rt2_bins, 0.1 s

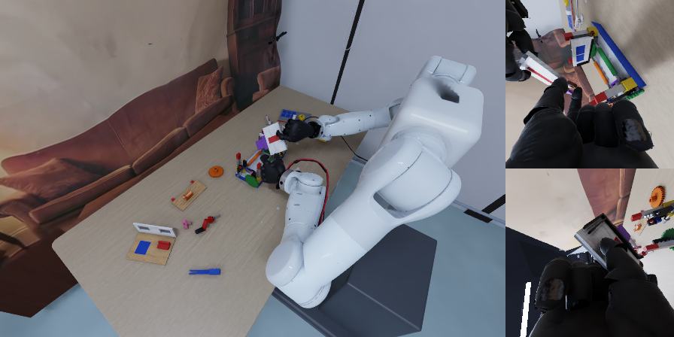R 425 -44 235, 70 55 -46, 2 -65 -76, 5, tips 16 -140 182, 9 -155 184, -6 -136 119, 4 -135 105, 26 -135 103. L 399 25 180, 47 -88 12, 81 37 -46, 25, tips 16 135 191, 19 171 188, -2 143 106, 14 142 90, 40 133 86. Camera 75 610 843, 39 -54 -75, -81 -59 0

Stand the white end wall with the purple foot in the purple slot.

0 128 128 128 128 128 128 255 128 128 128 128 128 128 128 128 128 128 128 128 128 128 128 126 133 128 128 128 128 180 128 128 128 128 128 128 128 128 128 128 128 128 128 128 128
